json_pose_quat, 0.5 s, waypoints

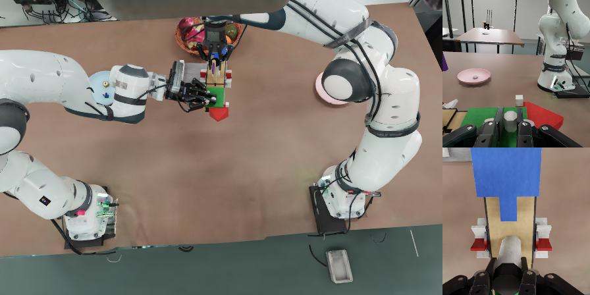R 424 -37 297, -37 4 -93, -12 -99 0, 31. L 295 -18 274, -15 -94 -31, -99 12 10, 16. Camera -203 -15 1121, 34 -2 -94, -8 -100 -1
{"right": {"position": [0.424, -0.037, 0.297], "rotation": [0.011, -0.980, 0.062, 0.191], "gripper": 0.031}, "left": {"position": [0.295, -0.018, 0.274], "rotation": [0.468, 0.558, -0.585, 0.357], "gripper": 0.016}}

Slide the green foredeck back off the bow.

{"right": {"position": [0.422, -0.037, 0.295], "rotation": [0.009, -0.980, 0.057, 0.192], "gripper": 0.000}, "left": {"position": [0.326, -0.021, 0.269], "rotation": [0.473, 0.558, -0.583, 0.352], "gripper": 0.000}}
